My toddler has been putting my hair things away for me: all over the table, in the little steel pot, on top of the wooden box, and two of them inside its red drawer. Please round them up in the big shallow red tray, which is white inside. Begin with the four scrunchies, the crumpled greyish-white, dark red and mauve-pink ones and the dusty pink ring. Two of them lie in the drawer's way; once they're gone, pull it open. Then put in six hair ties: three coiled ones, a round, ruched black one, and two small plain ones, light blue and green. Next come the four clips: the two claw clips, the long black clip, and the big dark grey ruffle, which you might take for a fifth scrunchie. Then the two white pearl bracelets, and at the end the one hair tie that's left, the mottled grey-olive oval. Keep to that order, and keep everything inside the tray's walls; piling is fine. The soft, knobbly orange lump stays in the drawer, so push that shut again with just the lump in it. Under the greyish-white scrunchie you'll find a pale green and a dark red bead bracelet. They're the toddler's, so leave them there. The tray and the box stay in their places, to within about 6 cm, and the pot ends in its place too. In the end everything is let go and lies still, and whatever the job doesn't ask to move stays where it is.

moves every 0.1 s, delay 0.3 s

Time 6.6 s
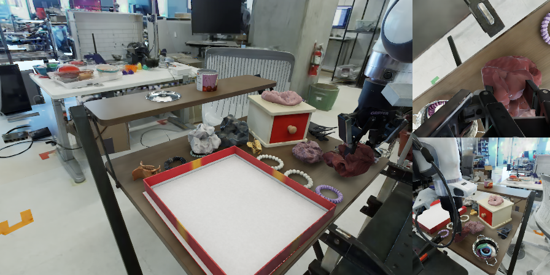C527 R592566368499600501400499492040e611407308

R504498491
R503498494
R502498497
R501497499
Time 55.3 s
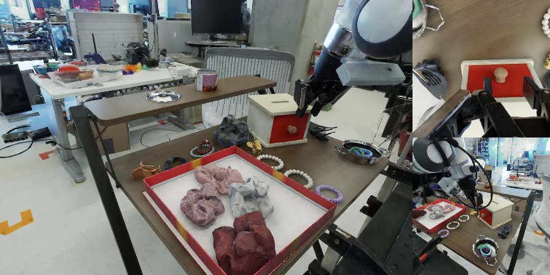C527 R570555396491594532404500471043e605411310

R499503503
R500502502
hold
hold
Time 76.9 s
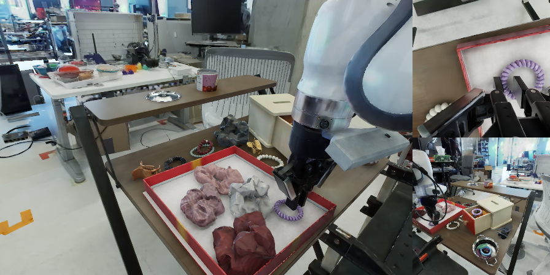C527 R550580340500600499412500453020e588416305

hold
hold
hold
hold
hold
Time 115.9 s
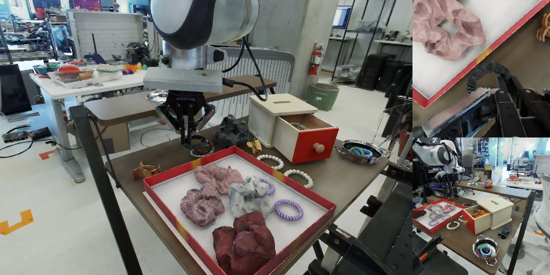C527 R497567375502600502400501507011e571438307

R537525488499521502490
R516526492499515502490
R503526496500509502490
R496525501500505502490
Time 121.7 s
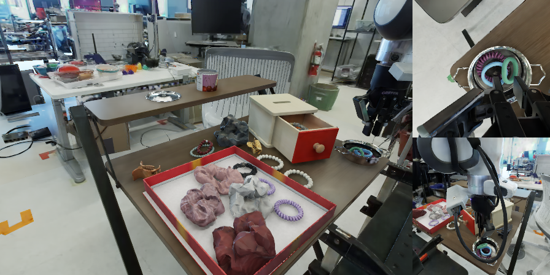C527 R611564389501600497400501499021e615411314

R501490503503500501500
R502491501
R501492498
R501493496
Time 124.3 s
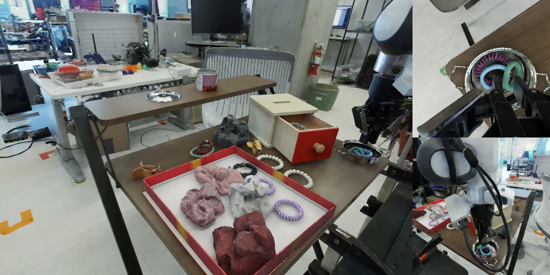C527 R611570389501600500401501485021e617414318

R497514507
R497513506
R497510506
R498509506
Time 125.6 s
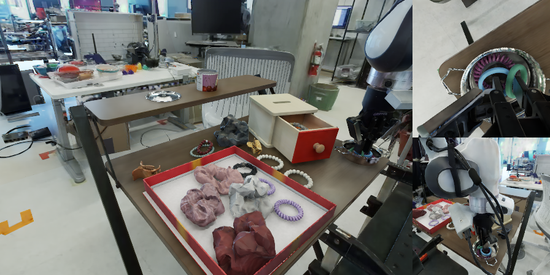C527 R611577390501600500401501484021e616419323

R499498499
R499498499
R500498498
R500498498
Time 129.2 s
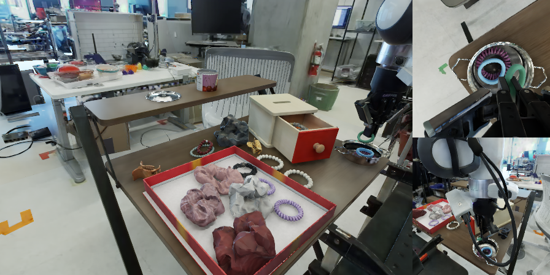C527 R612565390500600500401500484009e618412316

hold
hold
hold
hold
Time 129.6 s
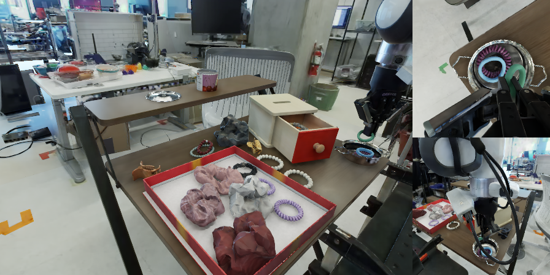C527 R612564391500600500401500483009e618412316

hold
R491495492
R482489484
R464488468
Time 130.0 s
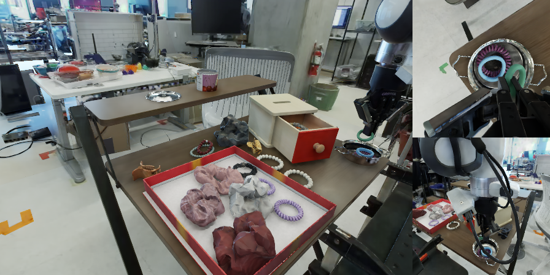C527 R612564391500600500401500484009e618412315

R451487454
R440490439
R434493432
R432496429
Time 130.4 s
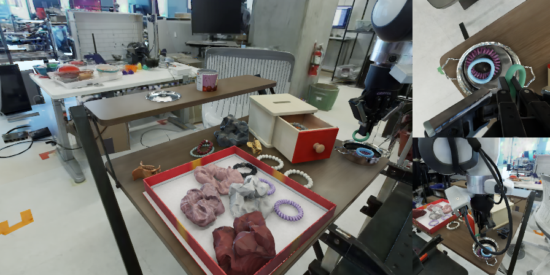C527 R606563388500600499401500484009e615410313

R432499429503500501492
R432500430503500501492
R432500431503501501492
R432501432503501501492
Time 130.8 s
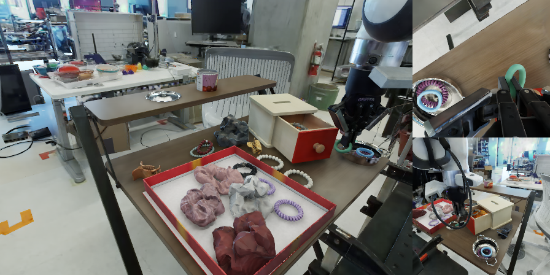C527 R584563370501600497401501484008e607407305

R432502433503501502492
R438504439503500502492
R444507445
R456513458
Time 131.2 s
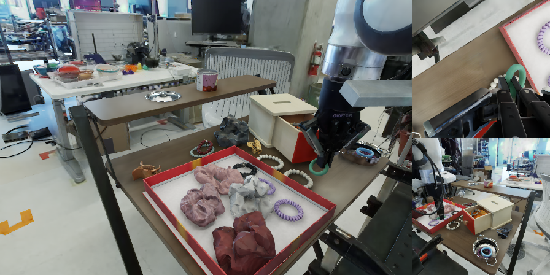C527 R562564349502600498401502484008e598405297

R466519469
R480526484
R489530496
R495530503
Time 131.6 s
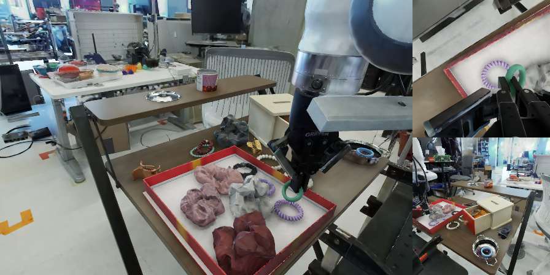C527 R544565332502600499401501483008e590406290

R497529505
R496521504
R495514503
R495508502
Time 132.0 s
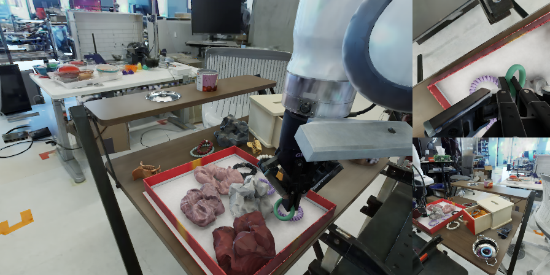C527 R542572329502600500401502483008e585410290

R495505502500501503492
R496503502500501503514
R497503502500501502510
R499503501500501501510
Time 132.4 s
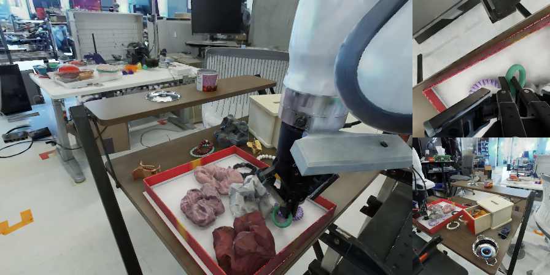C527 R541575329503600500402503483008e582413292

R499502500
hold
hold
hold
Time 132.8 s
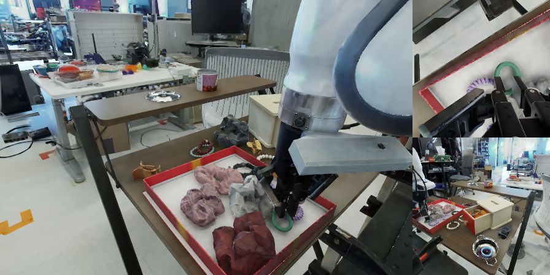C527 R541576330501600500401501484018e582413293

hold
hold
hold
hold
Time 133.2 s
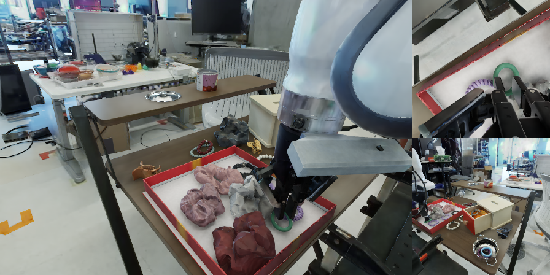C527 R540576329501600500401501485018e582413294

hold
hold
hold
hold
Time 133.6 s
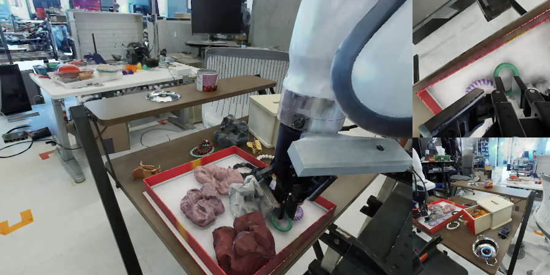C527 R540576330501600500401501484018e582413293

R501488500500498500500
R501477500500496500500
R508472506500486500500
R516468511500476499500
R539468526499467499500
R559469541499462498500
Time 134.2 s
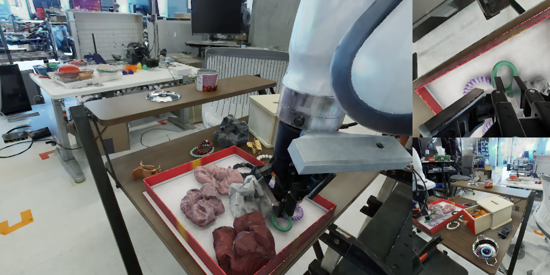C527 R539575330500600501402500481018e583413294

R574473553499462498500
R581476558499463498500
R580479557499460499500
R577481555499457499500
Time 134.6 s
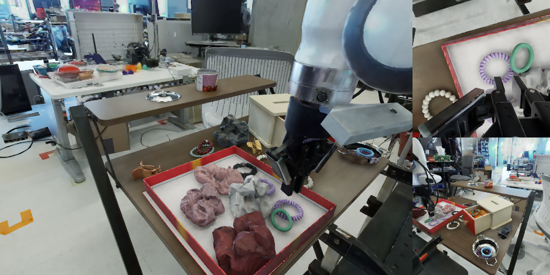C527 R547568340499600501412500452018e592408296

R574482555499454499500
R572483557500453499500
R570483560500455499500
R570485561500458498500
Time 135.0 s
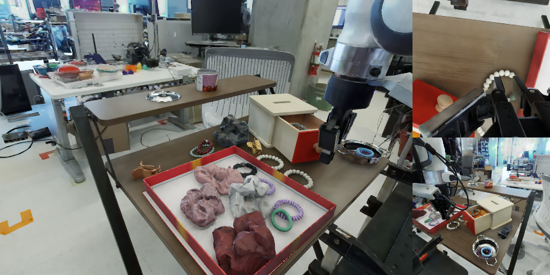C527 R571564359499600501437500422018e607406304

R569489562499458498500
R568494563499458498500
R554503553499458499505
R542511543499459499505
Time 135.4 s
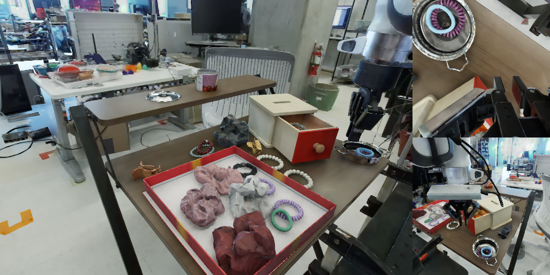C527 R593559378499600501477501403018e621406308

R523522527499467499500
R509530515498475499500
R501524507498485499500
R498516505499491499500
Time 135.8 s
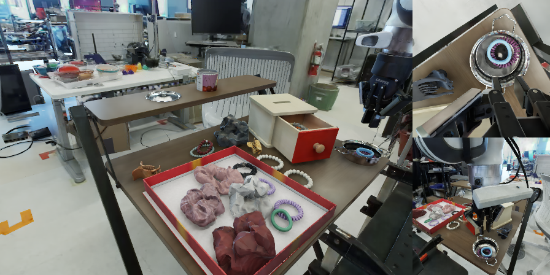C527 R611558393499600502517502401023e630409314

R500507505500495499500
R502501505501497499500
R503499505
R503499504
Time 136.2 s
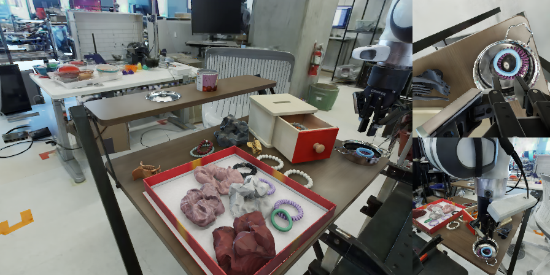C527 R612565394499600499532500405023e632414319

R502499503
R502500501
hold
hold
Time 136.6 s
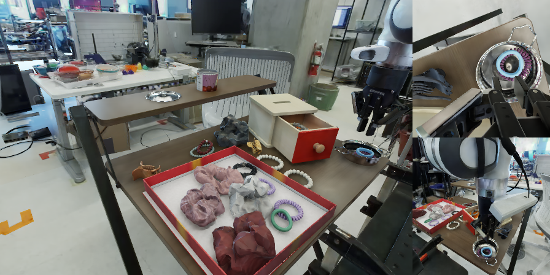C527 R612565395499600500534500406023e632414319

hold
hold
hold
hold
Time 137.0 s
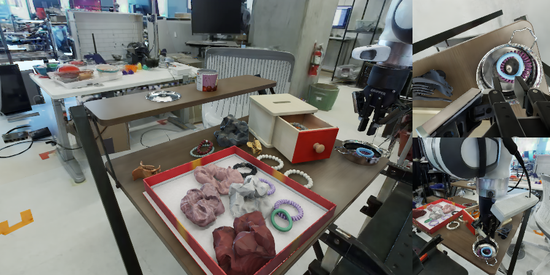C527 R613565395499600500535501406023e633414319

hold
hold
R501501500500505499500
R502502500500509499500
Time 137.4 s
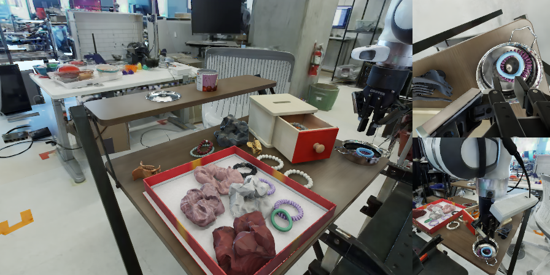C527 R612565395499600500534500406023e633414319

R504504500500516499500
R505505501500522499500
R506506501500526500500
R505506502500527500500
R502514503501521501500
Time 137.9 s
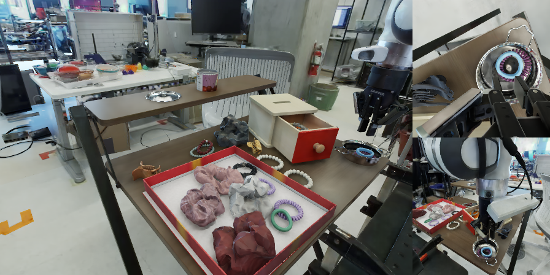C527 R613565395500600500524500403023e633414320

R500521503501514500500
R498526503501508501500
R498529503501504501500
R498526504
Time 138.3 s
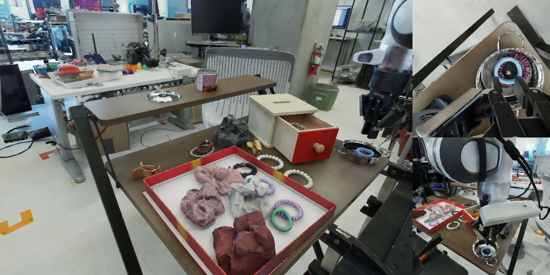C527 R615568395501600499501499400023e632416321

R499522504
R499516504
R499512504
R500509504
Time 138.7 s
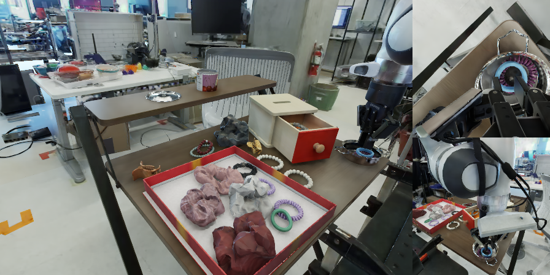C527 R615575394500600499497499400023e632420325

R500507504
R501504504
R501502504
R500501504
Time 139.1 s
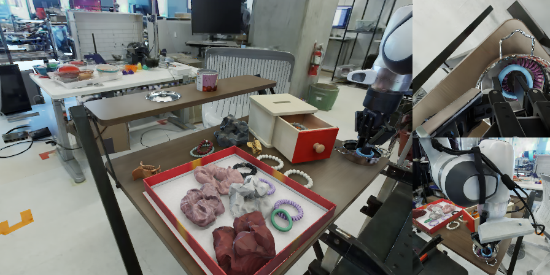C527 R614579395499600499497499400023e631423327

R500500503
R500500503
hold
hold
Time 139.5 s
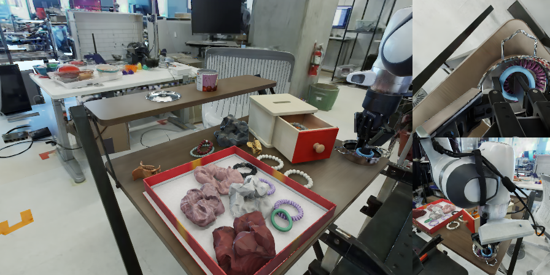C527 R615580395499600499497499400023e631424327

hold
hold
hold
hold
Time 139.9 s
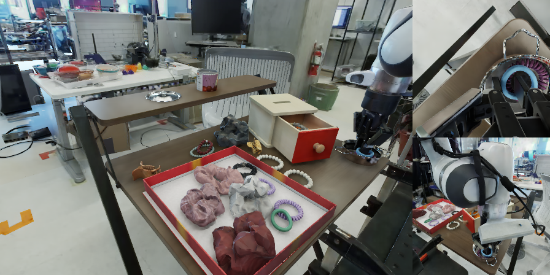C527 R614580396500600500496500400023e630424327

hold
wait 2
R500500499500499500477
R501500499500499500477
R501500499500500500479
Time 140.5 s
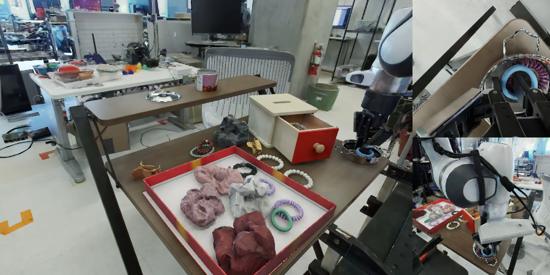C527 R614580396500600500495500400023e629424327

R501500499500500500490
R500500499500500500494
R500500499500500500494
R500500499500500500494
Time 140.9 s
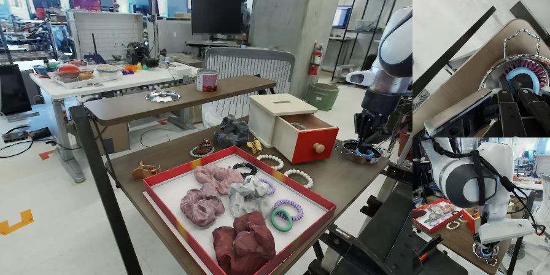C527 R615580396500600500496500400006e629424327

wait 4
R498495499
R497489499
R496481499
R495473499
R495463498
R496455495
R498462493
R499472492
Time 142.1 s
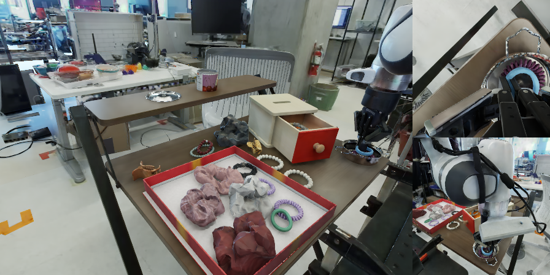C527 R614578397500600502496502400006e629422326

R500483491
R500491491
R500494492
R500493493
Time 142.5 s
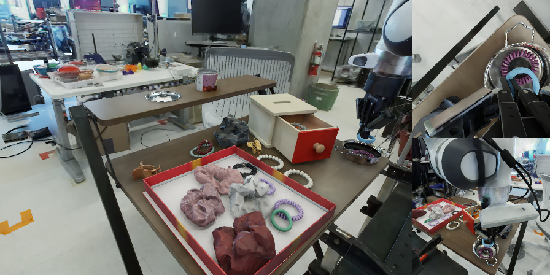C527 R613569398500600503496503400006e629417322

R500493495
R500493497
R501495498
R500498499
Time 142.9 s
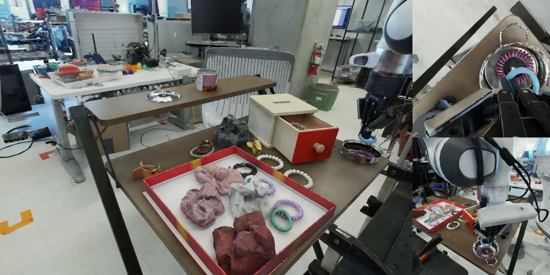C527 R613569396500600501496501400006e629416321

hold
hold
R500502501
R500502501
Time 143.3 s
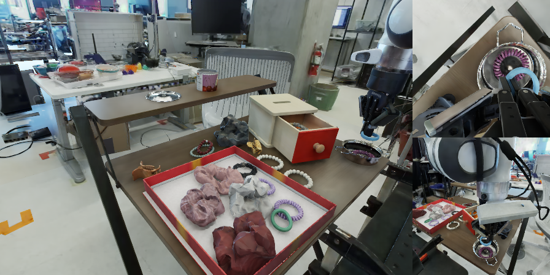C527 R613567395500600500496500400006e630415320

R500502501
R500502501
R500502501
R500502501
R500502501
R498488501500502500494
R496474500500504500494
R482458495500506500494
R469444488500508499494
R446447477500510499494
R429454467500512499494
R417472461500512498494
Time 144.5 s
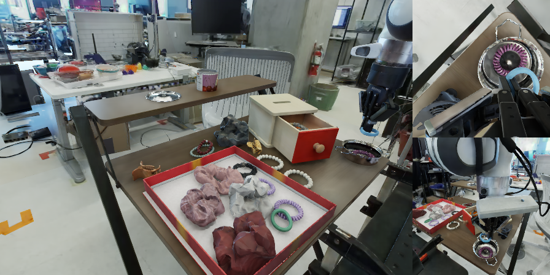C527 R611562396499600500493500400006e629412317

R413486458500511498494
R413496459500511498494
R415501462500511498494
R417502466501512498494
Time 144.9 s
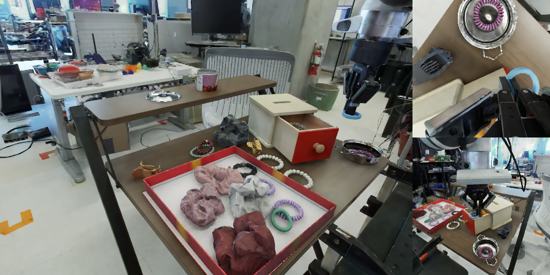C527 R590550389499600500485500401006e622406309

R417504469501511498494
R415506472501511498494
R413507476501511498494
R411509477501511498494
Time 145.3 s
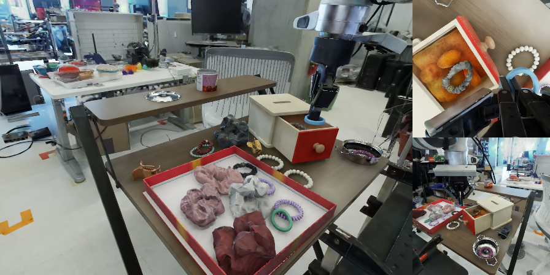C527 R563550375499600499476499403006e612405305

R410510478501511497494
R410512478501510497494
R409514479502510497494
R412524481502510497494
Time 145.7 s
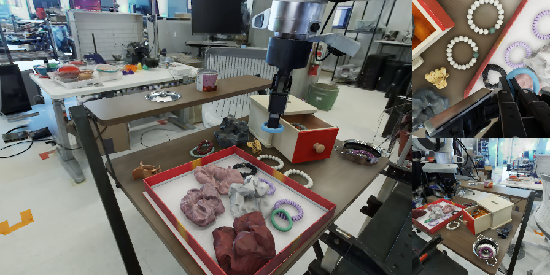C527 R537550364498600499467498406006e602408304

R414533483502511496494
R430548490502512496494
R443558497503512496494
R464560505503510496494
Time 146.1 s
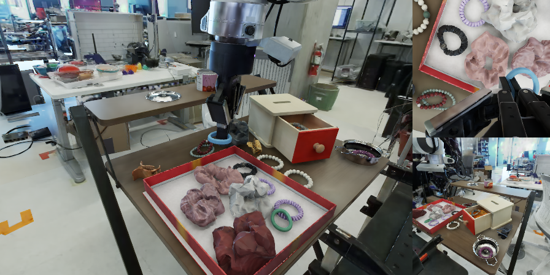C527 R510552353497600498459497409006e590415304

R478557511504508497494
R486547514505506498494
R490537515505504499494
R491529514505503499494
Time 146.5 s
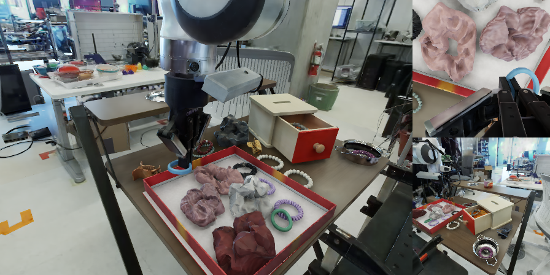C527 R495566347499600496450496413006e578427306

R491525512505502499494
R492518511505501499494
R492512510506501499494
R493508509506501499494
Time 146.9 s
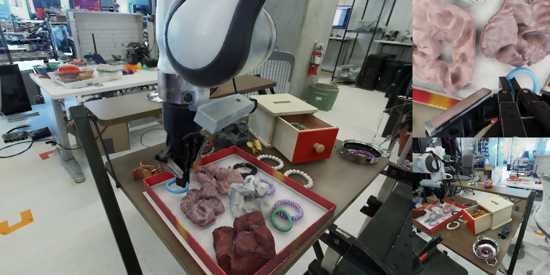C527 R494577348500600495447496415006e574435308

R493505509506501499494
R494504508505501499514
R494504508505501499510
R495505507504501499510
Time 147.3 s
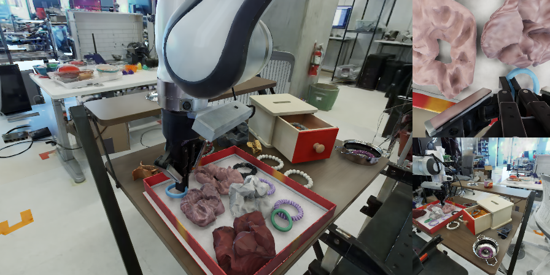C527 R494579349500600496447496415006e573438309

R496505504
R498503503
R499501501
R501500501
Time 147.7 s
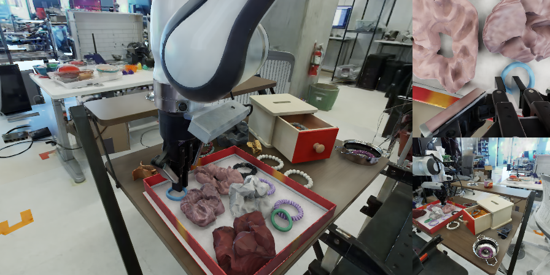C527 R492580350501600499447500415016e572438308

hold
hold
hold
hold
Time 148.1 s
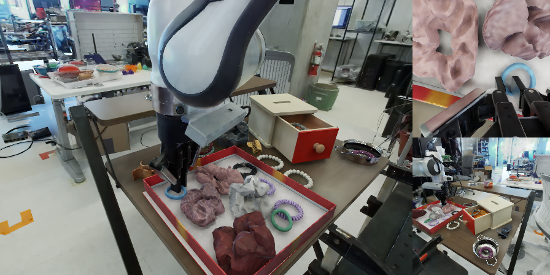C527 R492581351501600500446501416016e571439308

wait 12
R501485499
R501471498500498500500
R509451501500494500500
R518436503499491499500
R544433510499487498500
R566435516499485498500
R587451521499485498500
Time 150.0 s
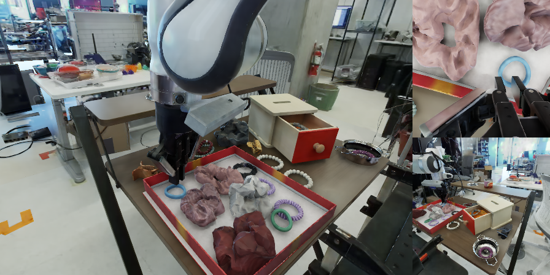C527 R491574352499600501448500415016e574435308

R600465523499485498500
R604479522499486498500
R601486522499486499500
R597489521499486500505
